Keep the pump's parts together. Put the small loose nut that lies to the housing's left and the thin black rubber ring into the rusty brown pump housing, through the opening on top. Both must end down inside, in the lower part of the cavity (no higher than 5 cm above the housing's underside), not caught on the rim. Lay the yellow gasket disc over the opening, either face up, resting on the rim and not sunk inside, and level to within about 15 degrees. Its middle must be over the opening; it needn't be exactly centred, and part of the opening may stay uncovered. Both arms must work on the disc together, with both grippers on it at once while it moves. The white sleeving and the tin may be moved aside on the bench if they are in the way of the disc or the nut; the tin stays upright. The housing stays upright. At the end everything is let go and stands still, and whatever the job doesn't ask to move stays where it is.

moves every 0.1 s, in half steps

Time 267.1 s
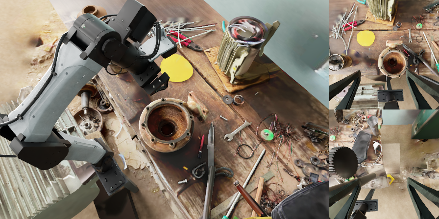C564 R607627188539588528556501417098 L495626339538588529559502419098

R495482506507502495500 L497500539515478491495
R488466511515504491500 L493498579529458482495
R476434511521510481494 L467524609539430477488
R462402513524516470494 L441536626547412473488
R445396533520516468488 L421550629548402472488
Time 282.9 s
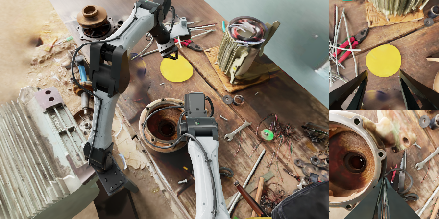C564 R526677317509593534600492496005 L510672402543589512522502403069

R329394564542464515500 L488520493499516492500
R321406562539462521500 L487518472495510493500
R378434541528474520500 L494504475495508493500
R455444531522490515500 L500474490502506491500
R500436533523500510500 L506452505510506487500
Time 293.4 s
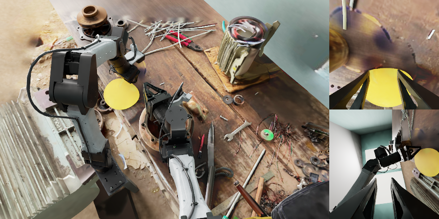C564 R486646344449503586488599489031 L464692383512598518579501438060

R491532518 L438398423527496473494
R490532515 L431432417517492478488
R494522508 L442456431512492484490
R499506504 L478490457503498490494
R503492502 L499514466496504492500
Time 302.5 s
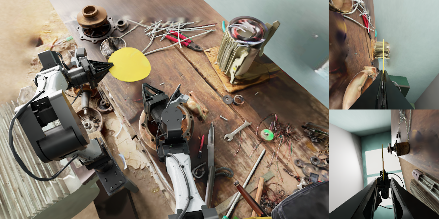C564 R485651346451503587487599490031 L456649367585514551512401509003

L500504500
L501504498
R494502508498502499500 L500504500
R490506515498504496500
R479506527498504496500
R466502539501504496500
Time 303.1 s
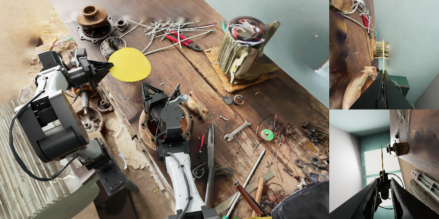C564 R484649347451504587488599489031 L456649367585514551511401509003

R459504552
R458528559498502496500
R469542555495504496500
R477542548497504498500
R487538533497504498494
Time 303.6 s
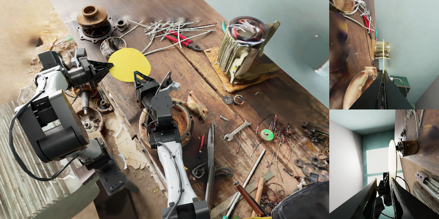C564 R477645355451500587488599493030 L456650367585515551512401509003

R490534523497504498494
R493536515497504498488
R494534513497504498488
R494532513497502498488
R494532513497502498491
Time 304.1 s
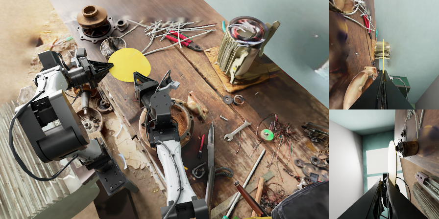C564 R477646356451501587489599493011 L456650367585515551512401509003

R493530512497502498493
R497522508498502499495
R498508503
hold
hold
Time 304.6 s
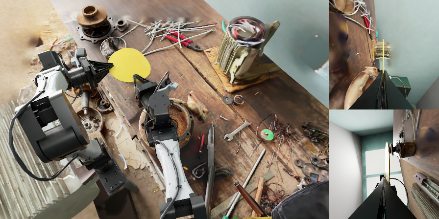C564 R477649357452502588490599492000 L456650367584516551513401509003

hold
R505488494506502499500 L506498492
R511476486511504499500 L511500483500504497500
R522474472511506499500 L520502468498506496500
R531472458513508500500 L529502457498508496500
R546468442510512500500 L540500440498510493500
R556464432507514501500 L550494430498512493500
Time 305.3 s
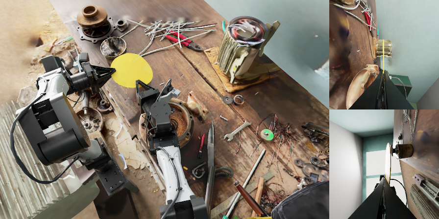C564 R479652352456500590490599495000 L459652362585517549515401508003

R561464423507516501500 L557492422499516492500
R562464419508516499500 L561494420499516492500
R562466419508518499500 L561498420497518490500
R563466417510520500500 L559496419499518489500
R560464418510524500500 L558494424499520489500
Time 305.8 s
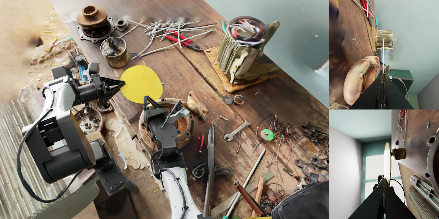C564 R487654337464503593491599494000 L468654349589518541517402505003

R560464415512526502500 L558494424499522489500
R553466420513526500500 L555498431502522488500
R548468423513526500500 L551502436503522490500
R540476430513524500500 L544512445503522490500
R532480434514522501500 L539518454503520492500
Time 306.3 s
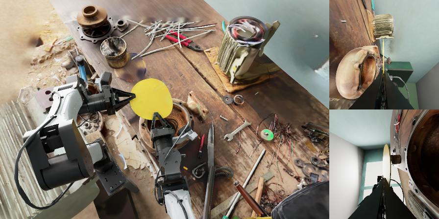C564 R495657324478503597492600495000 L477656338595516528517401499003

R525498446512518502500 L533528462499518492500
R519516454507516501500 L528538468496514492500
R514520463504512501500 L521536476495512491500
R510526467503510500500 L518534481495510491500
R508524473503506500500 L513524487496508492500
